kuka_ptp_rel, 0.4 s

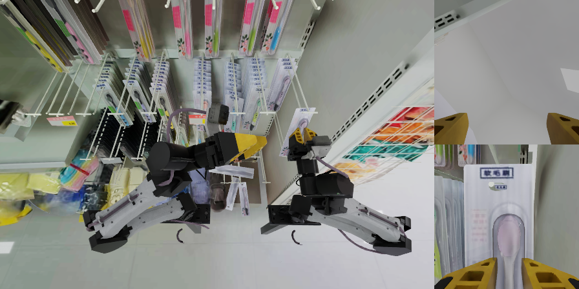R joints 66 14 24 21 60 -28, 184 -166 864, 97 5 25, 5 -100 2, 18. L joints -58 37 55 18 27 -83, 44 18 1043, 0 -85 53, -43 48 76, 61. Camera -158 92 1382, 49 1 -87, 1 -100 0

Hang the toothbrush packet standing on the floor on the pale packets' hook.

R: PTP_REL {A1 -0.88, A2 1.67, A3 0.60, A4 0.60, A5 0.42, A6 -0.56}
R: GRIP(3.4)
L: GRIP(59.6)
